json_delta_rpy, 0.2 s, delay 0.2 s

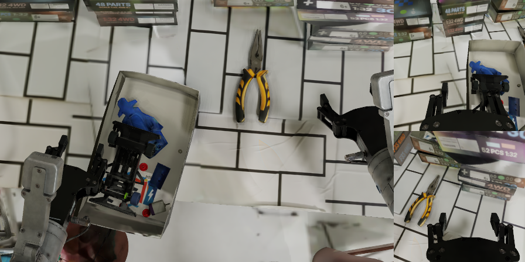R 461 -237 125, 79 11 -61, 13 -99 0, 69. L 422 169 112, 82 -28 -49, -32 -95 1, 49. Camera 271 10 1021, 18 -2 -98, -9 -100 0

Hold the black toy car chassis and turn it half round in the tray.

{"left": {"position": {"x": -6.7, "y": -10.6, "z": -1.9}, "rotation": {"roll": 0.2, "pitch": 2.4, "yaw": -1.9}, "grip": 0.68}}
